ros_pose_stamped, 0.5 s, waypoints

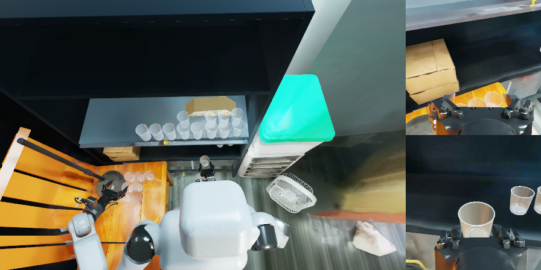R 439 -34 91, 85 12 -51, 14 -99 0, 54. L 297 440 250, 74 -33 -58, -39 -92 1, 88. Camera -3 -12 1447, 43 -1 -90, -6 -100 -1
right_pose: {position: {x: 0.4390, y: -0.0345, z: 0.0909}, orientation: {x: -0.865, y: -0.062, z: -0.496, w: 0.033}}
right_gripper: {position: 0.0537}
left_pose: {position: {x: 0.2974, y: 0.4398, z: 0.2503}, orientation: {x: 0.872, y: -0.177, z: 0.445, w: 0.097}}
left_gripper: {position: 0.0878}

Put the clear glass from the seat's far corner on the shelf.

right_pose: {position: {x: 0.4923, y: -0.1819, z: 0.0830}, orientation: {x: -0.858, y: 0.123, z: -0.494, w: -0.072}}
right_gripper: {position: 0.0422}
